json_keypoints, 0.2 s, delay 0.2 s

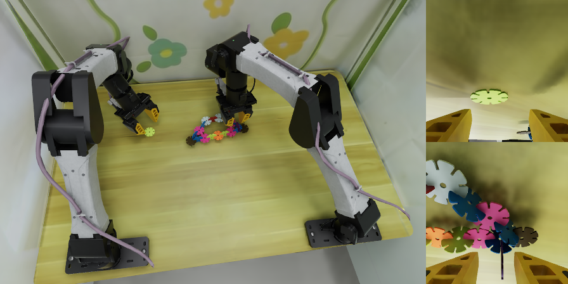R 343 -56 55, -26 -7 -96, 23 -97 1, 27. L 364 216 27, -31 -38 -87, 73 -68 4, 45. Camera -53 84 726, 44 -8 -90, -10 -99 5
{"right": {"points": [374.3, -48.0, 170.4, 337.9, -33.0, 54.6, 348.9, -79.0, 54.8]}, "left": {"points": [401.2, 261.0, 131.9, 387.8, 193.8, 28.2, 340.6, 238.1, 25.9]}}

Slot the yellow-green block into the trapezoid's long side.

{"right": {"points": [374.7, -49.9, 165.2, 336.2, -36.6, 50.0, 346.7, -81.2, 50.5]}, "left": {"points": [397.3, 260.2, 116.4, 378.6, 194.1, 12.6, 330.6, 239.2, 13.4]}}
